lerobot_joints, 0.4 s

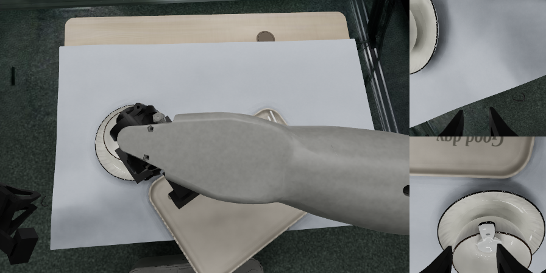R joints -69 -25 93 97 37 45 74, 500 73 132, 8 3 -100, -53 85 -2, 38. L joints 7 75 -32 -119 -14 0 56, 424 299 133, 18 -34 -92, -82 46 -33, 22. Camera 411 21 671, 22 -8 -97, -6 -100 7
{"right_j1.pos": -68.6, "right_j2.pos": -24.5, "right_j3.pos": 92.7, "right_j4.pos": 97.2, "right_j5.pos": 36.7, "right_j6.pos": 45.0, "right_j7.pos": 73.6, "right_grip.pos": 42, "left_j1.pos": 7.3, "left_j2.pos": 75.2, "left_j3.pos": -32.5, "left_j4.pos": -118.5, "left_j5.pos": -14.2, "left_j6.pos": 0.1, "left_j7.pos": 56.0, "left_grip.pos": 24}

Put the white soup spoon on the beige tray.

{"right_j1.pos": -68.9, "right_j2.pos": -23.4, "right_j3.pos": 94.0, "right_j4.pos": 96.6, "right_j5.pos": 37.8, "right_j6.pos": 44.2, "right_j7.pos": 71.8, "right_grip.pos": 44, "left_j1.pos": 7.3, "left_j2.pos": 75.2, "left_j3.pos": -32.5, "left_j4.pos": -118.5, "left_j5.pos": -14.2, "left_j6.pos": 0.1, "left_j7.pos": 56.0, "left_grip.pos": 25}
